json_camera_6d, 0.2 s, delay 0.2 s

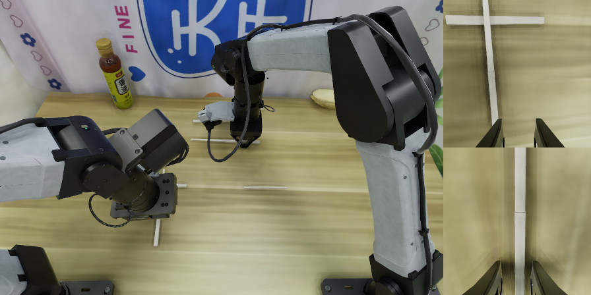R 54 -18 693, 0 62 78, 4 -78 62, 24. L -111 112 531, 16 43 89, 99 -10 -13, 24. Camera 555, 2 -60 -80
{"right": {"position": [0.054, -0.018, 0.693], "rotation": [-0.999, -0.035, 0.024, 0.042, -0.782, 0.622], "gripper": 0.024}, "left": {"position": [-0.111, 0.112, 0.531], "rotation": [-0.039, -0.898, 0.438, 0.987, -0.104, -0.125], "gripper": 0.024}}

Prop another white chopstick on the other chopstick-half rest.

{"right": {"position": [0.054, -0.034, 0.677], "rotation": [-0.999, -0.054, -0.003, 0.042, -0.810, 0.585], "gripper": 0.000}, "left": {"position": [-0.110, 0.110, 0.530], "rotation": [-0.042, -0.898, 0.438, 0.986, -0.107, -0.125], "gripper": 0.024}}
